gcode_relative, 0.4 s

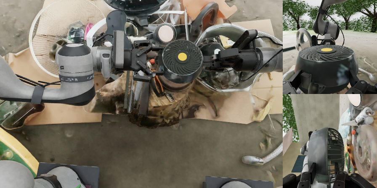R 465 -173 119, -10 100 1, -2 1 -100, 40. L 456 -29 129, 7 -99 -9, -100 -7 0, 88. Camera 171 8 710, 27 5 -96, 7 -100 -3

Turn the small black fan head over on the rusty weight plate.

T1 G91 G1 X0.1 Y2.9 Z22.4 A-2.2 B17.4 C0.6 S39.8
T2 G91 G1 X1.8 Y0.0 Z20.8 A-2.3 B17.5 C-0.4 S88.4
